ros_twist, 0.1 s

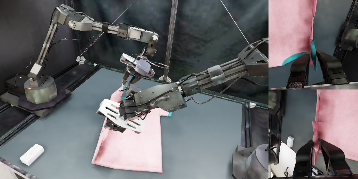R -94 43 112, 16 60 -78, 30 -78 -54, 11. L 137 93 139, -39 35 -85, -37 79 49, 11. Camera -472 -222 588, 74 34 -57, 43 -90 2

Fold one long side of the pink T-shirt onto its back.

right_twist: {linear: {x: 0.006, y: -0.017, z: -0.029}, angular: {x: 0.07, y: 0.04, z: -0.02}}
right_gripper: {position: 0.000}
left_twist: {linear: {x: 0.013, y: -0.029, z: -0.053}, angular: {x: 0.07, y: 0.03, z: -0.01}}
left_gripper: {position: 0.000}
